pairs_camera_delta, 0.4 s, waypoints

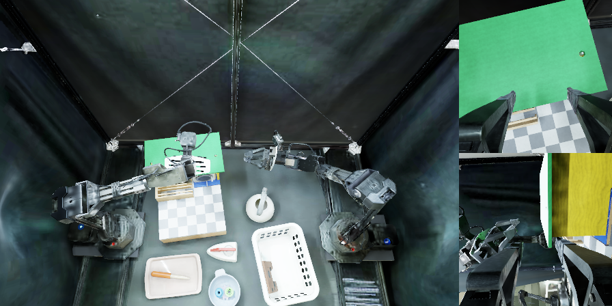R 69 16 1122, -99 -14 6, -1 44 90, 36. L -138 33 1043, 2 -16 99, 100 5 -1, 59. Camera 1244, 0 -44 -90

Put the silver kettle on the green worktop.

R: position x=+44 y=-29 z=+4 rotation rx=+0.3 ry=+0.2 rz=-0.3 | L: position x=+63 y=+30 z=+11 rotation rx=+1.5 ry=+1.4 rz=+1.9 grip=-5
